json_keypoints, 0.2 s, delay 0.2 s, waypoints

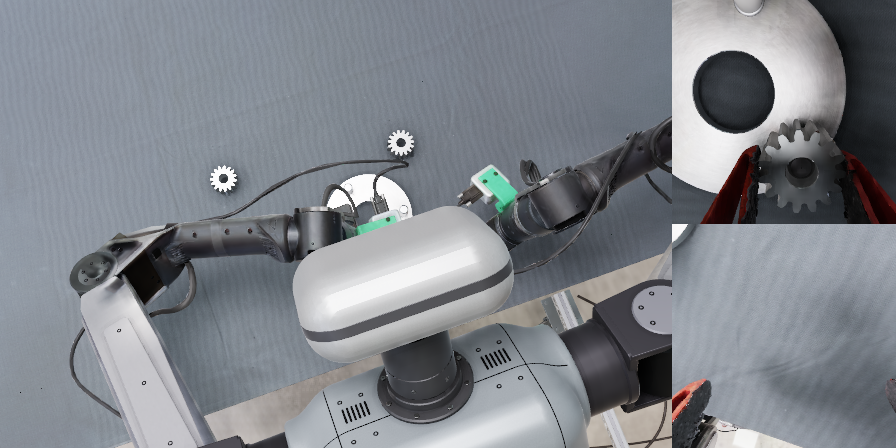R 189 -220 76, 6 15 -99, 26 -96 -13, 90. L 250 -11 33, -1 -26 -97, -100 2 0, 42. Camera 95 76 1314, 15 -6 -99, -34 -94 0
{"right": {"points": [182.4, -238.3, 193.9, 174.6, -167.5, 82.8, 203.5, -272.6, 68.3]}, "left": {"points": [250.7, 19.9, 149.2, 218.5, -10.7, 33.4, 280.7, -11.7, 33.1]}}

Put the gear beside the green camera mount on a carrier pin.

{"left": {"points": [251.7, 22.3, 142.9, 240.6, -9.2, 27.2, 260.6, -9.5, 27.0]}}
